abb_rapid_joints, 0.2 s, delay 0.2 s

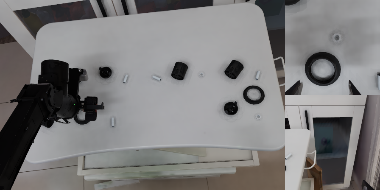R joints 9 2 4 -4 9 3, 247 -298 103, 99 -3 -12, -4 -100 -2, 88. L joints 1 81 63 -47 -1 4, 310 305 47, 26 -1 -97, -2 -100 0, 57. Camera 0 11 849, 40 14 -90, 5 -99 -13
T_ROB_R: MoveAbsJ [9.1,1.5,3.9,-3.9,8.8,3.3], vmax, fine, tool0;
T_ROB_R: g_MoveTo 87.6;
T_ROB_L: MoveAbsJ [0.6,80.9,63.3,-47.5,-0.7,3.9], vmax, fine, tool0;
T_ROB_L: g_MoveTo 57.0;

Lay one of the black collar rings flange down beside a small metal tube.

T_ROB_L: MoveAbsJ [1.2,81.8,62.3,-45.9,-0.7,4.3], vmax, fine, tool0;
T_ROB_L: g_MoveTo 57.4;
